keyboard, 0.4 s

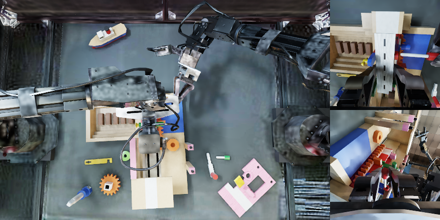R 38 567 106, -40 37 -84, 1 -91 -41, 13. L -51 563 63, -11 99 -10, 99 12 7, 28. Camera 699, 0 99 12, 100 0 0

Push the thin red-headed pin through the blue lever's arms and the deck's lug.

R> r3 i1 x13 L> x28
